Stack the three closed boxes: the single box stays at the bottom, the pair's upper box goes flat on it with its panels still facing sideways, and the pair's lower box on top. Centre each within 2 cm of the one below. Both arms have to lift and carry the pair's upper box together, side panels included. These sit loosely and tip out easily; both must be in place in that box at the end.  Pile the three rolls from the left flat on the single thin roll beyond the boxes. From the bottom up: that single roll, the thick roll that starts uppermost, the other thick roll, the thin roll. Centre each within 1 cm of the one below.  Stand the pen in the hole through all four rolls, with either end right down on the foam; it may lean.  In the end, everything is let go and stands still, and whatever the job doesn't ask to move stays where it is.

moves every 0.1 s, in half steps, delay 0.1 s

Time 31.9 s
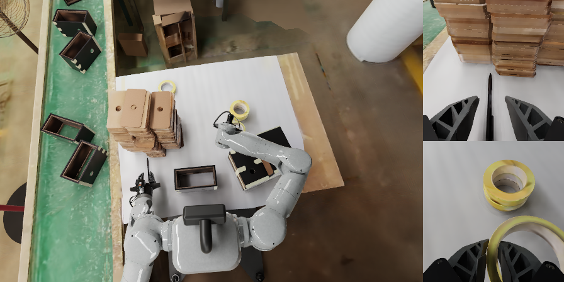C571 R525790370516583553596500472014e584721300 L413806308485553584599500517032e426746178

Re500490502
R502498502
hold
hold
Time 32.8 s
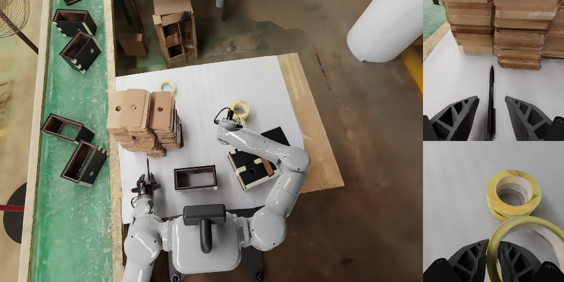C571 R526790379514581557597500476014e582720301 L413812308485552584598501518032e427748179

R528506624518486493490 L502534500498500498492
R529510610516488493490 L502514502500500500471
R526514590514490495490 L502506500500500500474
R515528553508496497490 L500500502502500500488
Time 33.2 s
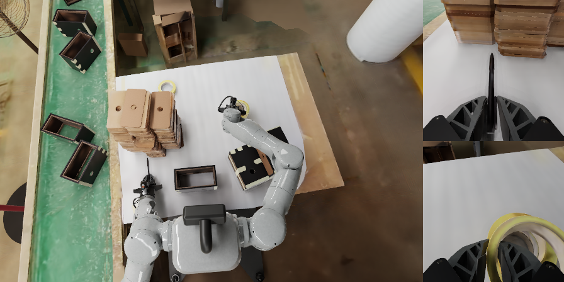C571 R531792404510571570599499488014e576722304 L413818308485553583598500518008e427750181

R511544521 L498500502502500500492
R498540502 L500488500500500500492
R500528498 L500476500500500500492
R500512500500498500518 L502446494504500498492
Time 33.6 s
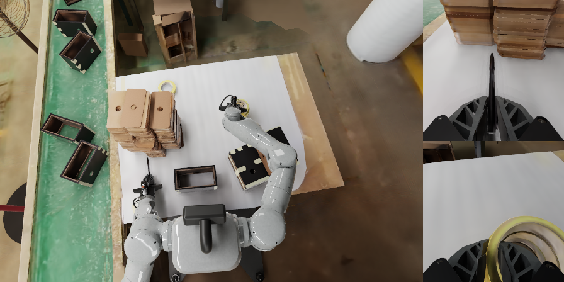C571 R532798407511570570599498487014e572724305 L414817308485553583598500517008e427749180

R500506500500498500518 L505426486506502498492
R502502500500500498514 L525430456518510495492
R504502500 L541442427529518490492
R502488500 L555460401531522486492
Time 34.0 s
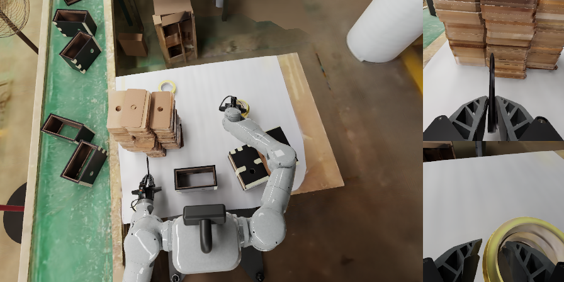C571 R532799407511570570599498488031e573724305 L420801301494540591599493509008e429738173

R500476498 L561460400537526486492e543422463
R495450492504498502500 L575458431531532488492e527456480
R491434483510496503500 L580450469525536490492
R475450456524486506500 L589436520522542493492
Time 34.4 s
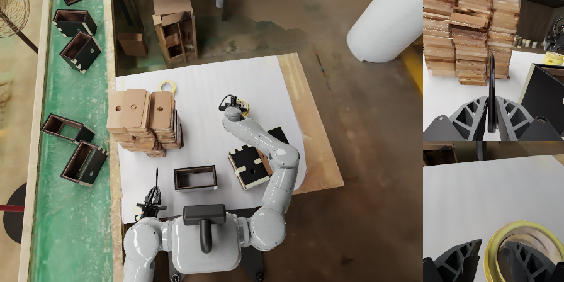C571 R531791405509568573599499489031e577723303 L436789288520515597597484483008e432727168

R460478431536478506500 L593438550516544497492
R453512397537476511500 L595432574512544501492e458558531
R450522380537474514500 L593436580510542505492e455572545
R475508366510486531500 L593440580510540507492
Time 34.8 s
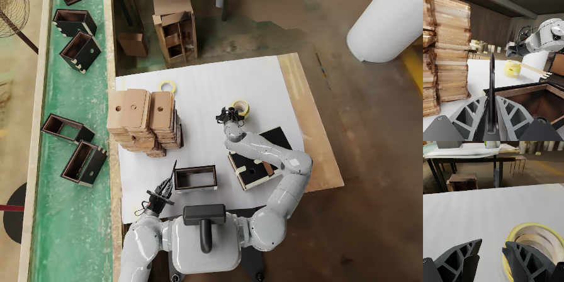C571 R521786389491542590600507507031e590723294 L455778301548509587587486453008e421735175

R501490362483498547500 L605452575505542508492
R522456387470508552500 L614460568503542512492
R531454398458510553500 L618464564503542514492
R536444416457512551500 L622472558503542514492
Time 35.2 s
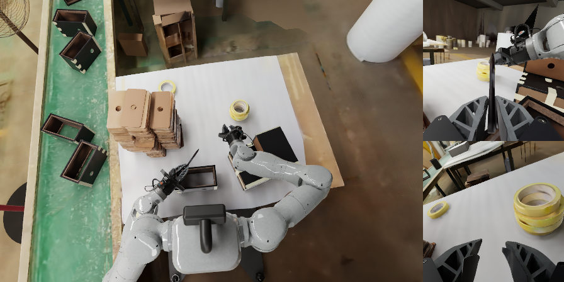C571 R523782363475555580590544498031e605720278 L478772315571515569570491429008e410752195

R539444426455514549500 L623480554503540516492
R538442434455514547500 L625486548501540518492e507576665
R542444437455514545500 L627488547499540518492
R546444441453514545505 L613488542499534516492
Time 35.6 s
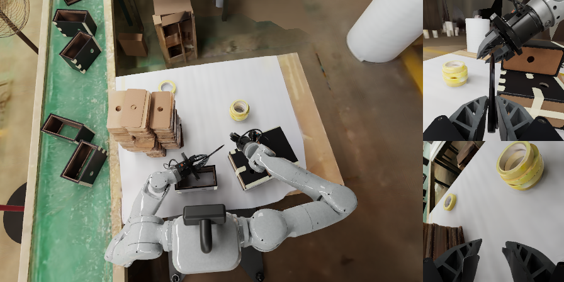C571 R530773346459570559568567468031e615711259 L503771324585527546548497412008e408766224

R548446443453514543505 L596494532499528514492
R547454455466514534500 L565498520499518510492
R531476480487510515500 L529498510502508504492
R514494495496504504500 L506498502
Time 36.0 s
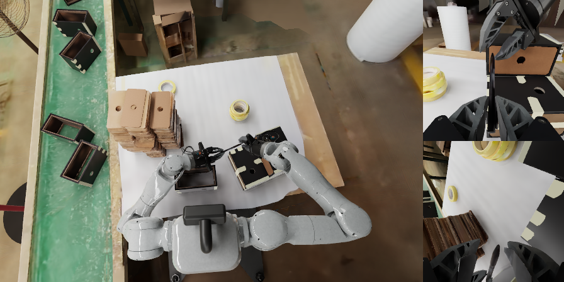C571 R537764337446571545547570447036e618707245 L516770329588533534536500407008e414770244

R500496498492500503500e500534496 L500500502
R489478477483498517500e471682480 L512502505500504502492
R509474487479504517500e451730485 L512502505
R491464485478502525500e430760499 L506498502
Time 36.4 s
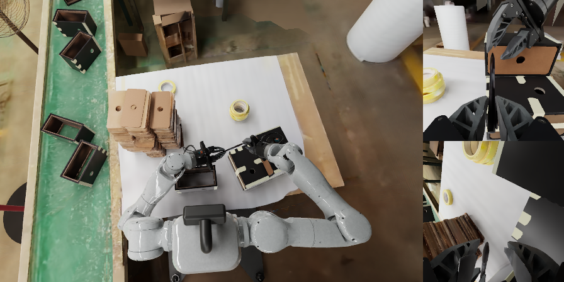C571 R545766335450575544546566440036e617714240 L518770329588534532534500406008e414770246

R455458481480494533500e408774530
R421460487486484533500e412736554
R402460497492478530500e425682571
R409460506501478520500e443616570
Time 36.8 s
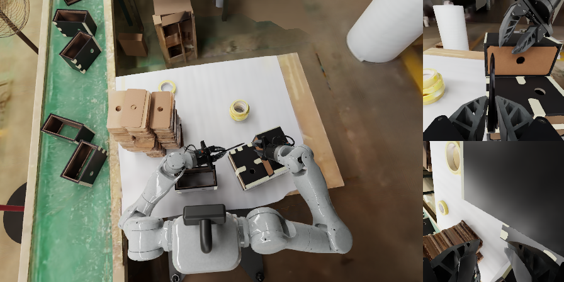C571 R549765331447575540538563432036e612733235 L518770329588534532534500406008e414770247

R443466512505486512500e471552546
R484484507504496504500
hold
hold
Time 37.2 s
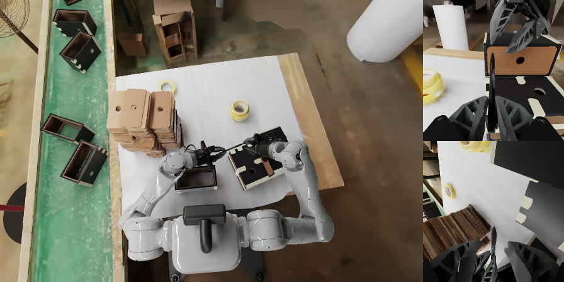C571 R540761333439570536538566436036e606746242 L518770329588534532534500406008e414770247

hold
R494508504
R489516507
R477530515
R469540520
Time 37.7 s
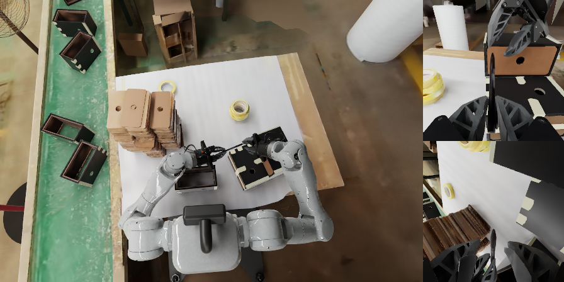C571 R538763334439571536539566436036e606747243 L518770329588534532534500406008e414770247

R473534514498500500494
R481524509498500500494
R490510505500500500467
R496504502500500502470
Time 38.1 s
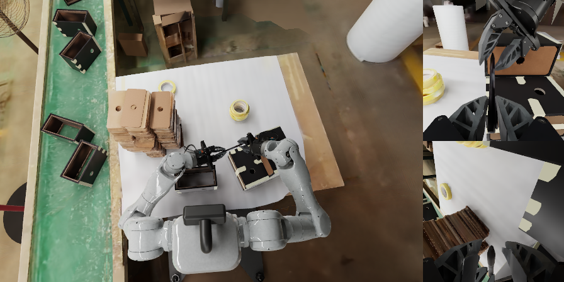C571 R534769336439571536539566436016e604748246 L518770329588534532534500406008e414770247

R500500502500500502485
R500502500500500500493
R500500500500500500493
R500500500500500500493
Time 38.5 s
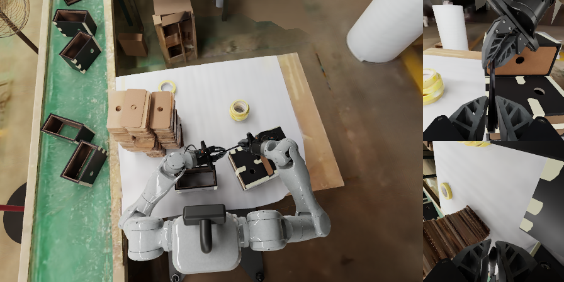C571 R534769337439571536539566436008e604748246 L518770329588534532534500406008e414770247

hold
hold
L500500500500500500527
L500500500500500500527
L500500500500500500520
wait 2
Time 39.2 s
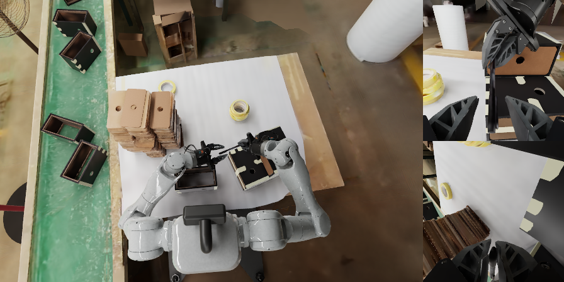C571 R534769337439571536539566436009e604748246 L518770329588534532534500406034e414770247

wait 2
L490496495
L480492493
R512498505 L459488485
R525494510 L445484480
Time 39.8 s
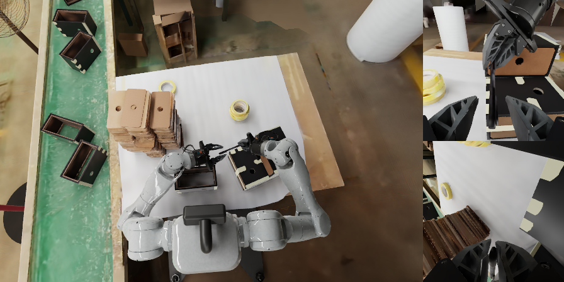C571 R534769337438570536539566436009e605748247 L514768328589534532534500406034e412769245

R538482537507502488493 L453488485
R540472561515502481493 L467492488
R514456591530502466493 L484496493
R491448612539502453493 L494500498
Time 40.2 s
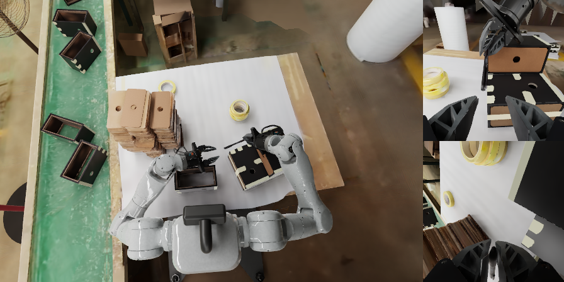C571 R541766348451575545547566441009e604745255 L507766325588534532534500406034e407767242

R472436622543498449493 L498502498
R469434628544496447493e456476623 L498502498
R473448633536494444493e442472622 L498504498
R485462635528494440493
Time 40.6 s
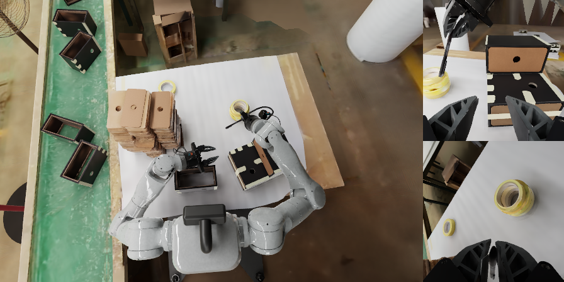C571 R538756375481573566574555460009e596741277 L507766325588534532534500406034e407767241

R499492632512492439493
R513516629498490438493
R528536618490494443493
R531546604485496449493
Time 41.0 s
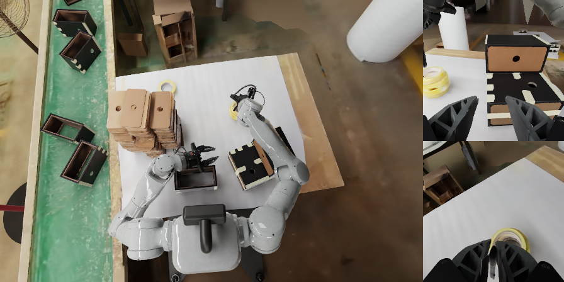C571 R541758398507573568592522467009e583736295 L507766325588534532534500406034e407767241

R522568566488498467493
R510582533495498484493
R507596511497500492493
R502600500
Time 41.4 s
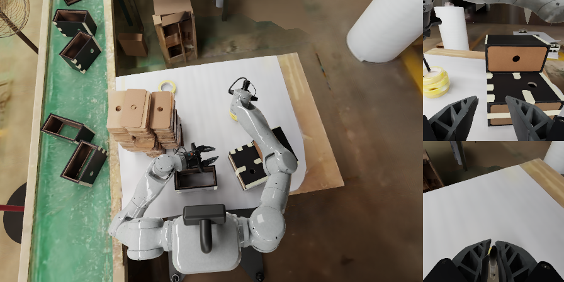C571 R545772410521574564595501468009e571733302 L507766325588534532534500406034e407767241

R498592498e483540487
R498584496e483538487
R496562494
R500538496
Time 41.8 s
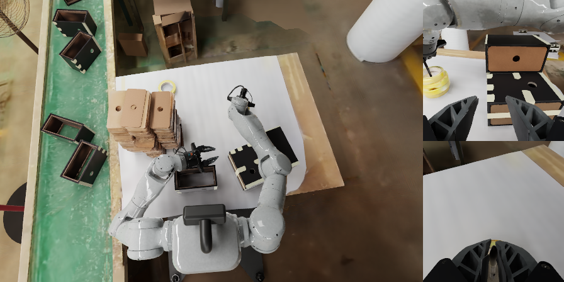C571 R545791410522574563595499468009e568739301 L507766325588534532534500406034e407767241

R500516500
R498506500
hold
hold
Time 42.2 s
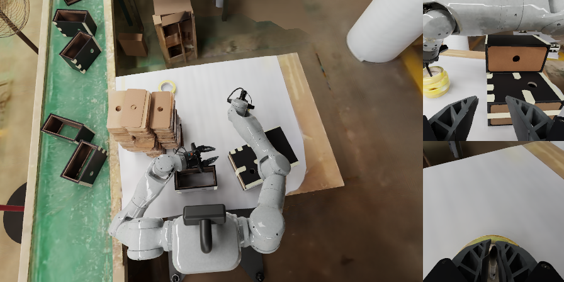C571 R545793410522574563595499468009e568740300 L507766325588534532534500406034e407767241

hold
R498498502500500500523 L506498500502502502500
R498500500500500500523 L510498501
R496488496502498500516 L524496502508506505508
R497476490 L536496502514510507508
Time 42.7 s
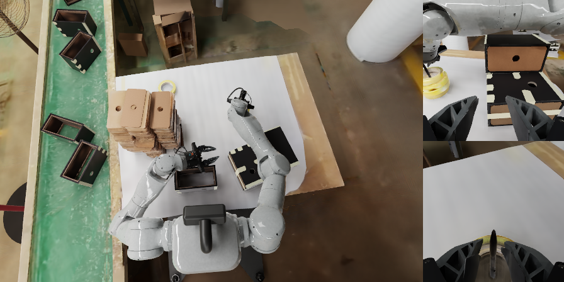C571 R544792410522574564595500468030e568740300 L508766326588535531532503405038e407767244

R498450474 L550492501517516509512
R494428464 L558492502519518511509
R515422453504492506509 L572490505525520514515
R542428443505484510509 L582490503529524516511
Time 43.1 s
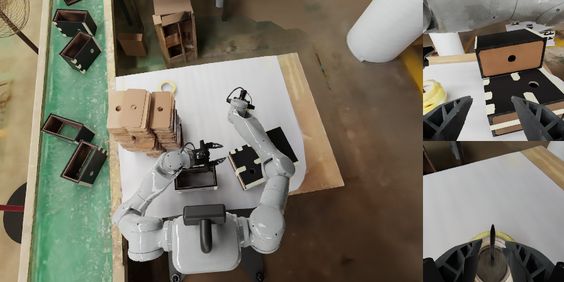C571 R543780403518574565596502471034e578739295 L519765327588539527521519404054e411766255

R587438432505478512517 L586488502531526518513
R597444426507472515513e627484392 L586490506531526520508
R611450421507472515519e623466376 L588490504531526518510
R604458417505472516513 L586490504531526518507
